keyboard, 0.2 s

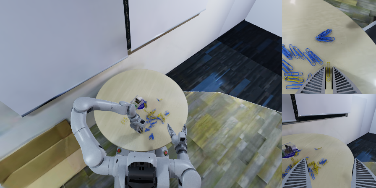R 276 1152 495, 3 34 94, 100 1 -4, 119. L 2 1297 497, 25 96 -15, -51 0 -86, 16. Camera 1317, 0 83 56, 100 0 0

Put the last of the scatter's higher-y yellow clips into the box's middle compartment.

L> f1
